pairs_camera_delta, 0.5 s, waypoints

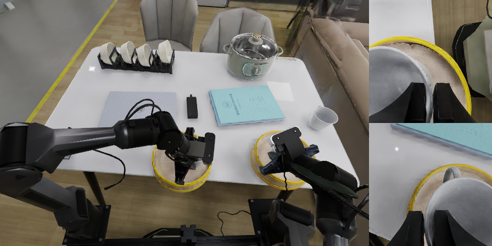R 278 94 607, -7 -9 99, 92 -40 3, 6. L 24 119 605, 32 48 82, -19 88 -44, 5. Camera 695, 2 -60 -80

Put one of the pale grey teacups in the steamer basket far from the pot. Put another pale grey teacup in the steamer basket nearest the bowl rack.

R: position x=+3 y=-2 z=+7 rotation rx=-2.0 ry=-0.6 rz=+1.0 grip=-6 | L: position x=+2 y=-7 z=-11 rotation rx=+0.9 ry=+1.6 rz=-0.6 grip=-5
